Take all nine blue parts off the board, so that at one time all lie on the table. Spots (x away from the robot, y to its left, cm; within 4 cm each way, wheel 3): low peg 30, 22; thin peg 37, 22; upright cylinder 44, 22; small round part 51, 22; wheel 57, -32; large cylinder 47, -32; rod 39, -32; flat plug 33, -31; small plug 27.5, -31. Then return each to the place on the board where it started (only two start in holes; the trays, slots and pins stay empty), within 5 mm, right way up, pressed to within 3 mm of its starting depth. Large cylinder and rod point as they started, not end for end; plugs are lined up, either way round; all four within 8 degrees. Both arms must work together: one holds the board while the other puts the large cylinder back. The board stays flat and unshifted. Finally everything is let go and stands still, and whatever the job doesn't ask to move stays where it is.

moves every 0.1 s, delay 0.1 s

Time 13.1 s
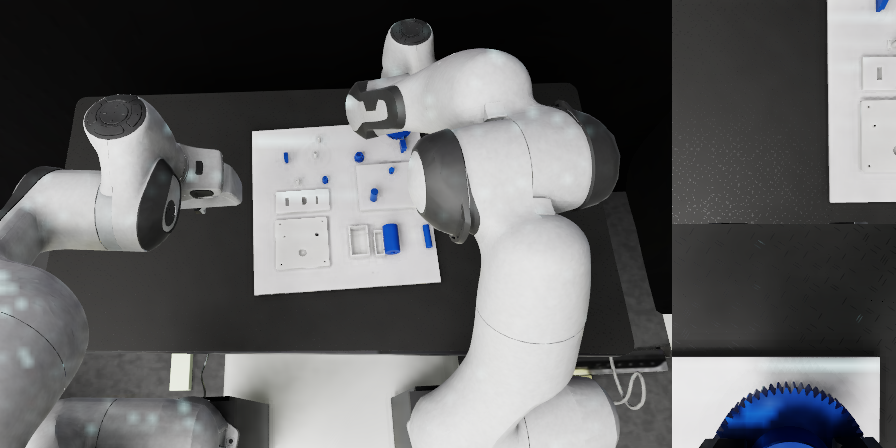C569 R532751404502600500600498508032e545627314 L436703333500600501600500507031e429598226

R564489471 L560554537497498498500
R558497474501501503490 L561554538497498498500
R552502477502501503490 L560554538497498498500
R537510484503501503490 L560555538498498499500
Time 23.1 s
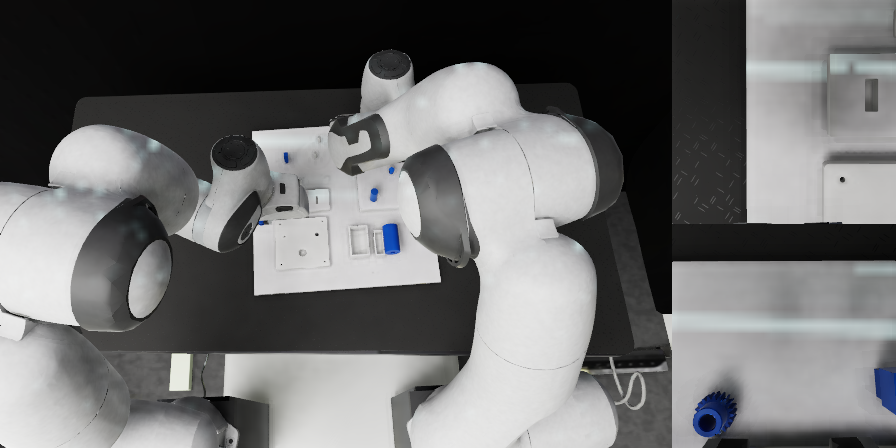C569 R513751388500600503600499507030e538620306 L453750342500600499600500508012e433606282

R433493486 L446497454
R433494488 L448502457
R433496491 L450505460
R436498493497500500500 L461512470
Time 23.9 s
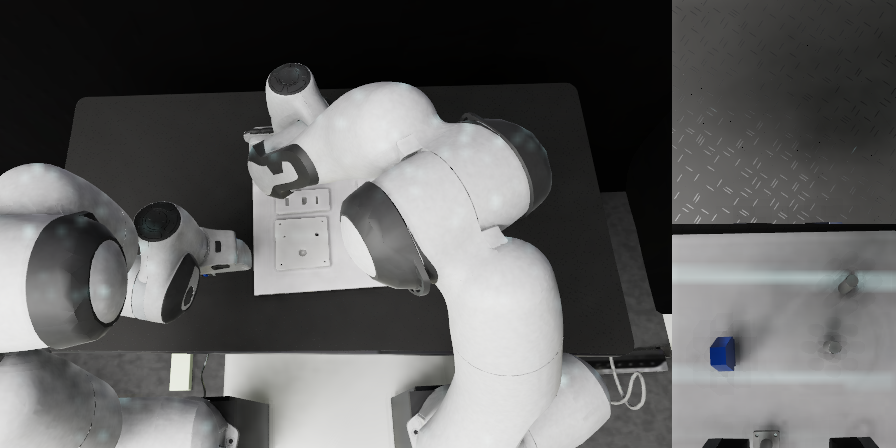C569 R474748379500600503600500506030e523623303 L430754320500600501599500510012e426603277

R478505501 L504517507499503500490
R488504501 L503514508
R495502501 L502511510
R498502500 L501509511
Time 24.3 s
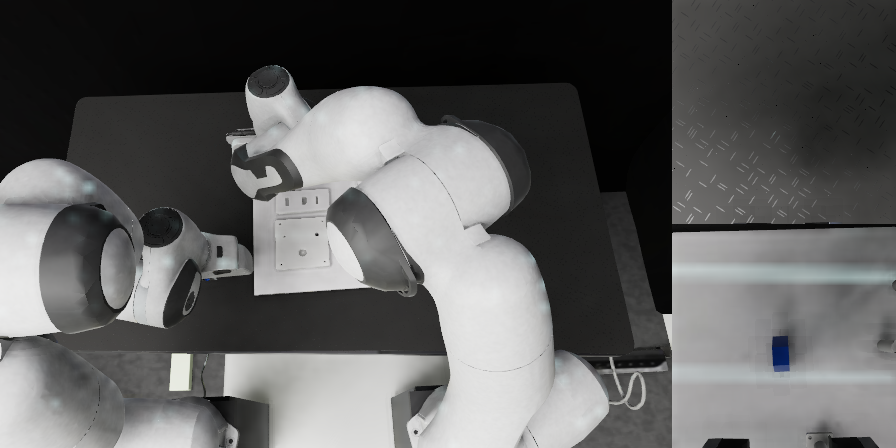C569 R468749379500600503600500506030e520625303 L430756318500600501600500509012e427604280

L501509511
L501509510
L501509507
L501507503
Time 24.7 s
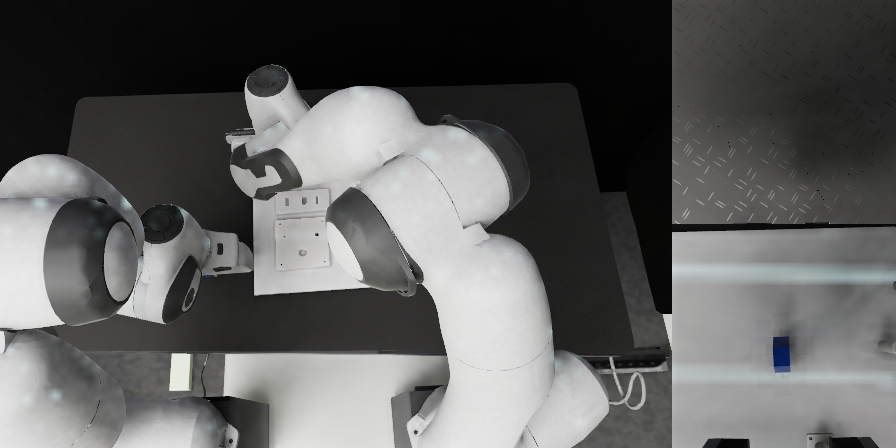C569 R468749379500600502600500506030e520625304 L430757321500600501600500507012e427606282

L501503501
hold
L501497499
L500496499
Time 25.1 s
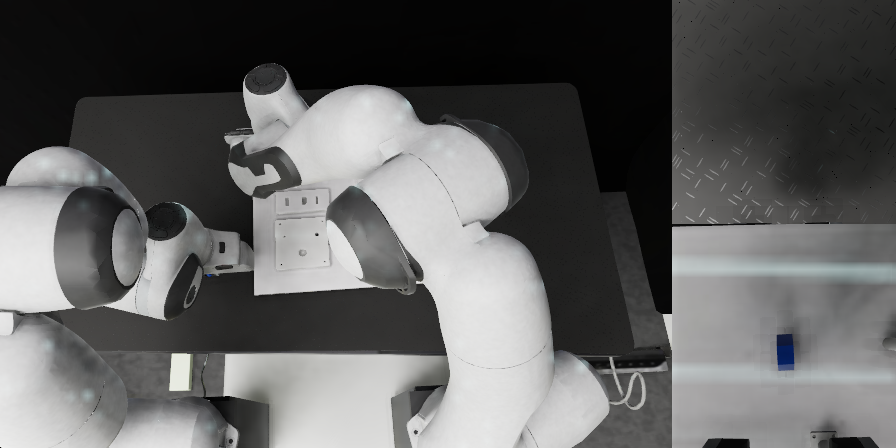C569 R468750379500600500600500506030e520625304 L430759322500600500600500507012e427607285

L500496499
L500496499
L500496498
L500496498
L500496498
L500496498
L500496498
L500496498
L500497498
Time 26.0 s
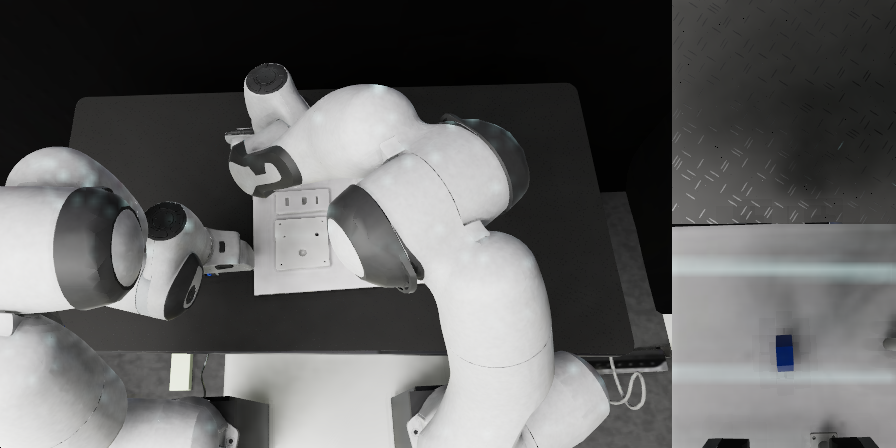C569 R468750379500600500600500506030e521625304 L431759322500600500600500508012e427607284

L500498498
L500499498
hold
hold
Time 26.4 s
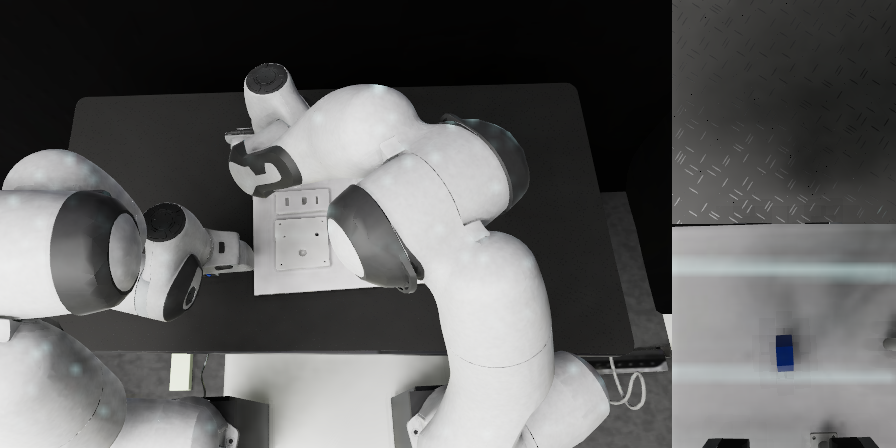C569 R468750379500600500600500506030e521625304 L431758321500600501600500508012e427606283

hold
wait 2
R500499507500496500500 L500505501
R499498514500493500500 L500509501
R499503525500494500500 L500512501
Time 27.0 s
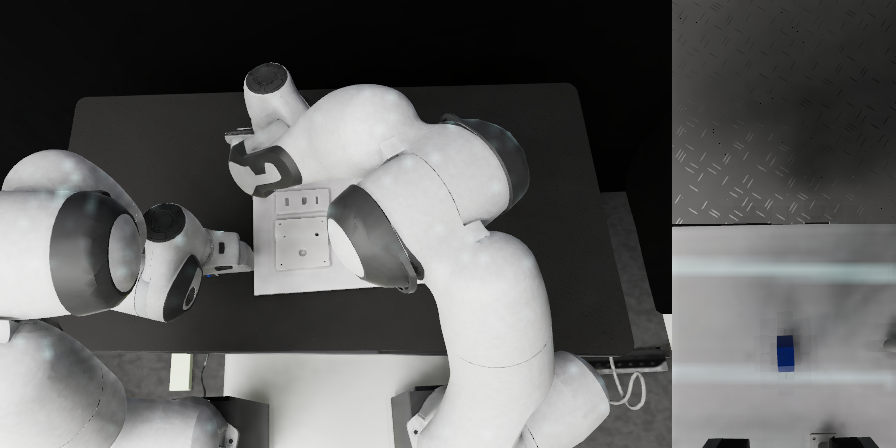C569 R468749380500600500600500508030e521626305 L431758321500600501600500508012e427606283

R498509531500497500500 L500514501
R498513529 L500515501
R497522521 L500516501
R497525513 L500516501
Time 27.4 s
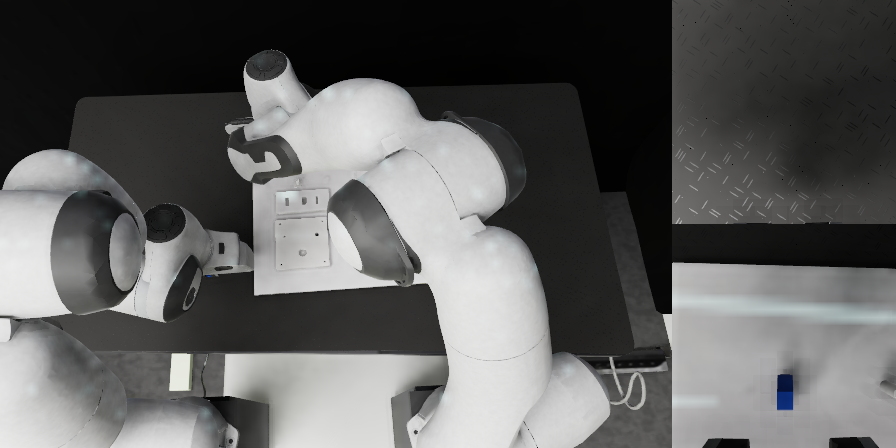C569 R468749386500600501599500511030e521628307 L431758321500600500600500508012e427606284

R497525507 L500516502
R498522506 L500515502
R498517506 L500515503
R497514506 L500515503
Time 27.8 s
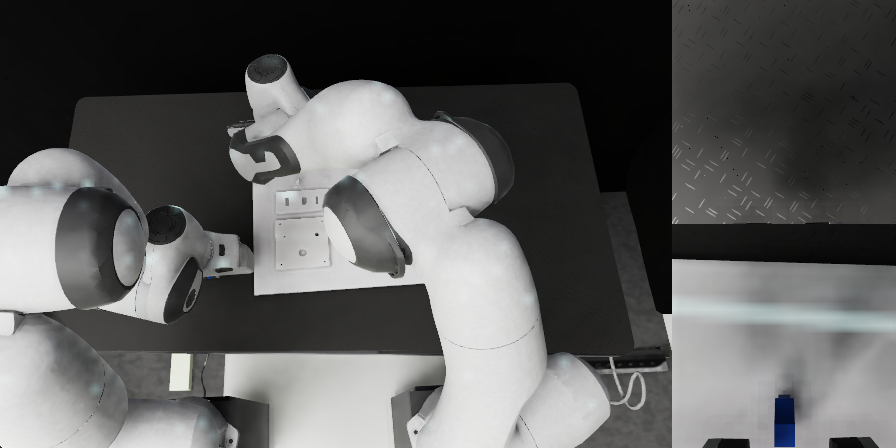C569 R468755387501600499599499511030e519633310 L431759320500600500600500508012e427607285

R497513506 L500515504
R497514506 L500515504
R498515506 L500515504
R498512506 L500514505
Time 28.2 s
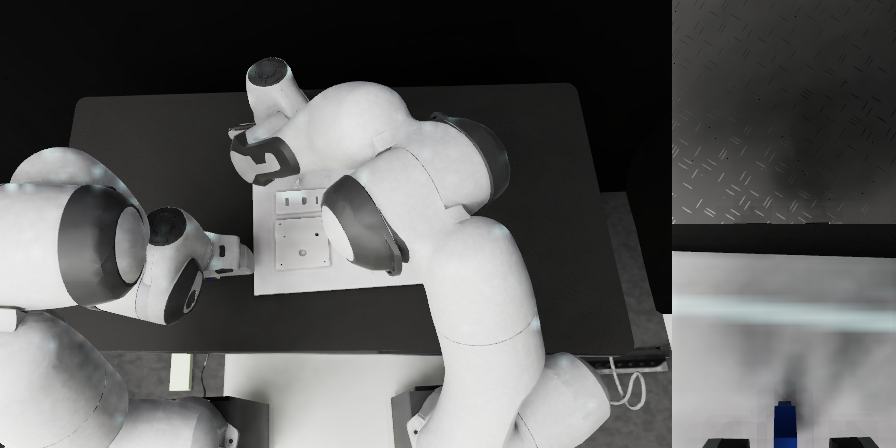C569 R468758387501600498599499511030e519635311 L431760320500600500600500508012e427608286

R498510506 L500514505
R498507507 L500513505
R498505507 L500513505
R498504506 L500513504
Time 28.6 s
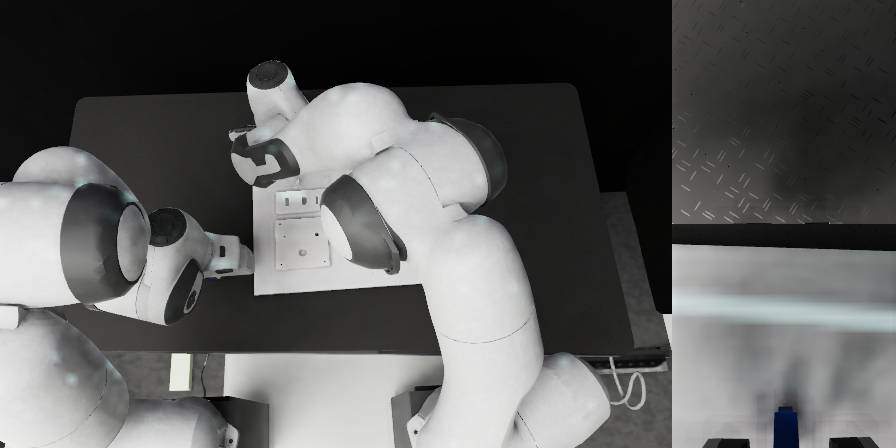C569 R467759387501600498599499511030e519636311 L431761321501600501600499508012e428609287

R498505506 L500511502
R499505505 L500509500
R499504504 L500505499
R500503502
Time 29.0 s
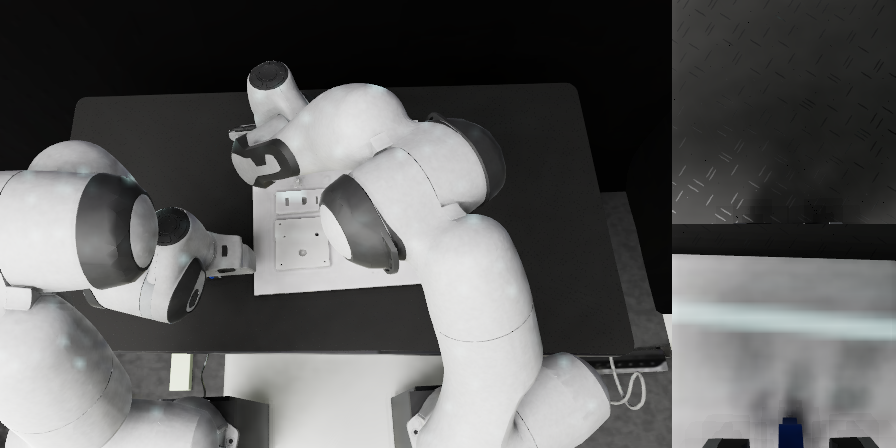C569 R467760388500600500599500511030e518636312 L431764321500600500600500507012e428611290

L499497499
L499496500
R500498500 L499496500
R500498499 L499496500
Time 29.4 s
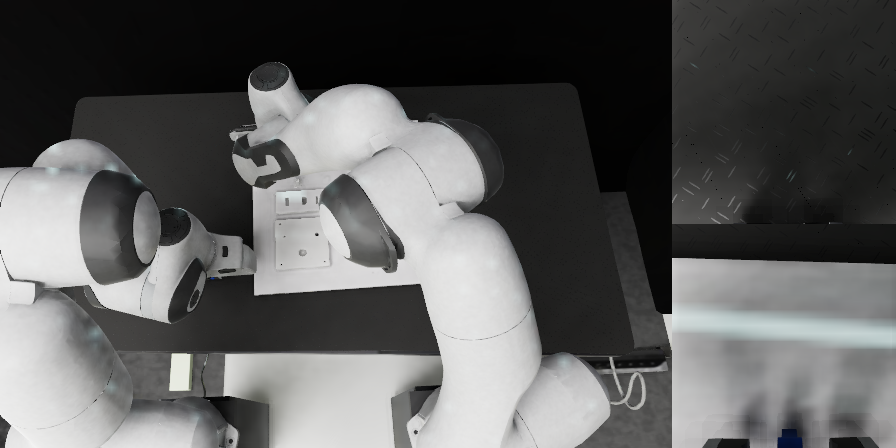C569 R467761389500600500599500511030e518637312 L431764321500600500600500507012e429612291

R500498499 L499496499
R500499499 L500496499
L500496499
L500496499
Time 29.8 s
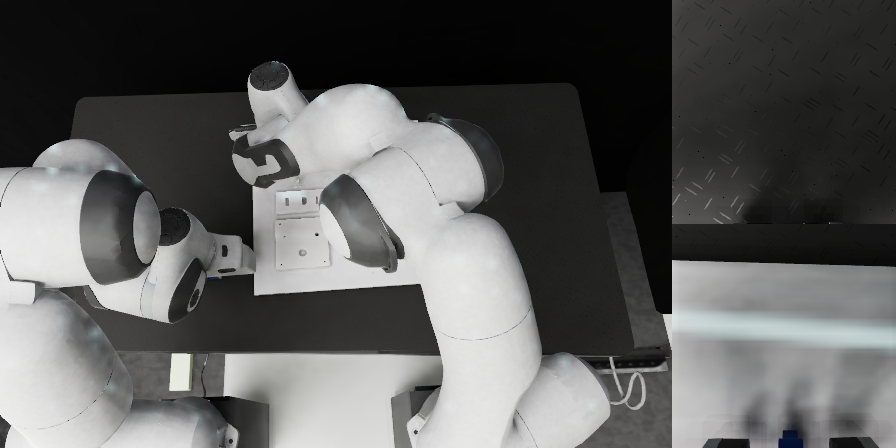C569 R467761389500600500599500511030e518637312 L431764321500600500600500508012e429611291

L500496499
L500496499
L500497498
L500498498
L500499497
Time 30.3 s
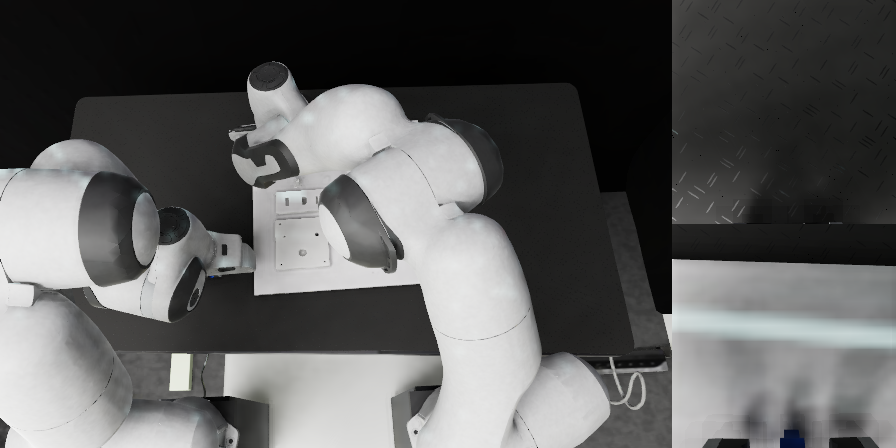C569 R467761389500600500599500511030e518637312 L431764322500600501600500508012e428611291

L500499497
L500500497
hold
hold
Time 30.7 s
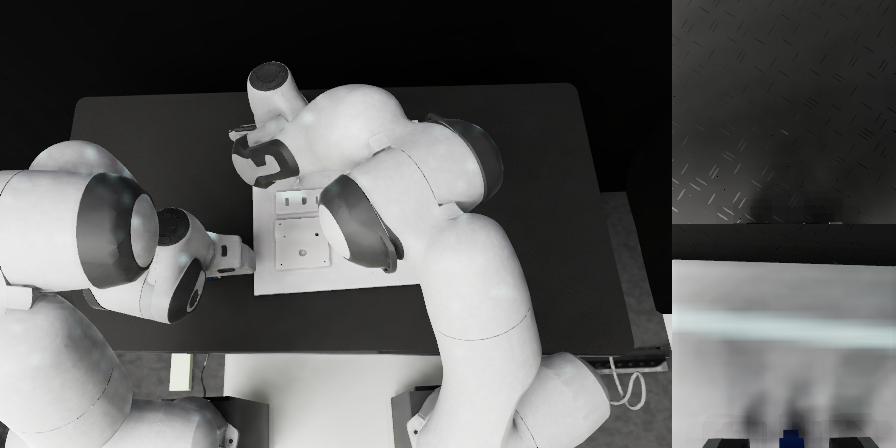C569 R467761389500600500599500511030e518637312 L431763321500600500600500508012e428611290

hold
hold
R500499499500500500470 L500500501500500500518
R500499499500500500470 L500500501500499500518
